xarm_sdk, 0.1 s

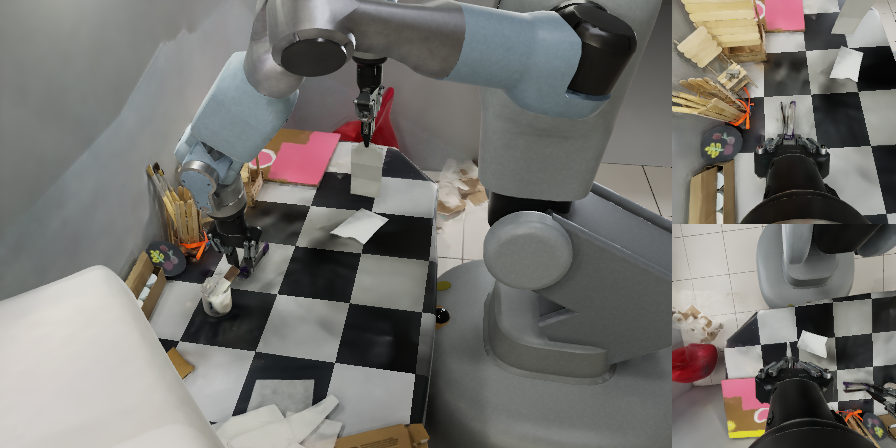R 306 -153 140, 0 1 -100, 10 99 1, 8. L 489 131 17, -2 -26 -96, -100 7 0, 24. Camera 152 1050 817, 14 -80 -59, -98 -18 0
right.set_servo_cartesian([306.1, -153.4, 140.1, 179.3, -0.1, 174.0])
right.set_gripper_position(66)
left.set_servo_cartesian([488.8, 130.7, 17.1, -180.0, -15.3, -94.1])
left.set_gripper_position(195)

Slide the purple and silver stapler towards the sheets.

right.set_servo_cartesian([314.3, -119.0, 143.6, 178.1, 0.5, 169.5])
right.set_gripper_position(7)
left.set_servo_cartesian([489.7, 131.7, 17.2, -179.6, -14.7, -94.1])
left.set_gripper_position(134)
